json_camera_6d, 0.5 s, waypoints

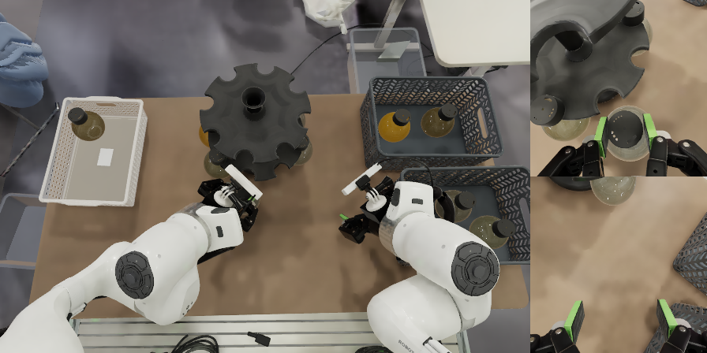R 213 67 773, -19 -16 97, 78 -63 5, 85. L -51 36 774, 40 -31 86, 78 62 -14, 41. Camera 862, 0 -32 -95
{"right": {"position": [0.213, 0.067, 0.773], "rotation": [-0.602, -0.760, -0.243, 0.775, -0.630, 0.050], "gripper": 0.085}, "left": {"position": [-0.051, 0.036, 0.774], "rotation": [0.487, -0.724, -0.488, 0.775, 0.616, -0.141], "gripper": 0.041}}

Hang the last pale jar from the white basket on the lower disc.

{"right": {"position": [0.213, 0.067, 0.773], "rotation": [-0.602, -0.760, -0.243, 0.775, -0.630, 0.050], "gripper": 0.085}, "left": {"position": [-0.043, -0.008, 0.789], "rotation": [0.468, -0.738, -0.487, 0.795, 0.592, -0.133], "gripper": 0.032}}
